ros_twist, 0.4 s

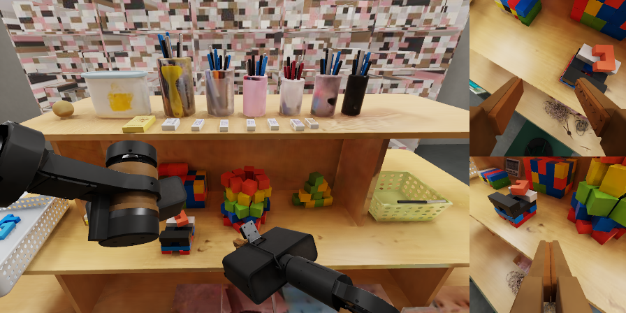R 475 1 95, 71 52 -47, 59 -81 0, 0. L 482 201 142, 49 31 -82, 52 -85 -1, 40. Base. Camera 133 -3 482, 89 3 -46, 3 -100 -1

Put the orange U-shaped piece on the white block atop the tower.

right_twist: {linear: {x: 0.000, y: 0.000, z: 0.000}, angular: {x: 0.00, y: 0.00, z: 0.00}}
right_gripper: {position: 0.000}
left_twist: {linear: {x: -0.005, y: 0.002, z: 0.004}, angular: {x: 0.02, y: -0.02, z: -0.01}}
left_gripper: {position: 0.039}
cmd_vel: {linear: {x: 0.000, y: 0.000}, angular: {z: 0.002}}
